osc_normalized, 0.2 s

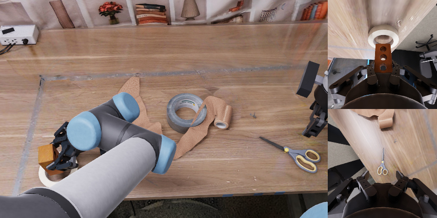R 399 -340 194, 0 1 -100, 85 -53 -1, 85. L 385 371 111, -14 79 -59, -99 -17 0, 48. Camera 25 84 891, 54 -4 -84, -8 -100 0

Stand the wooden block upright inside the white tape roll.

[0.000, 0.000, 0.000, 0.000, 0.000, 0.000, -1.00, -0.002, 0.003, -0.079, 0.000, 0.000, 0.000, 0.82]
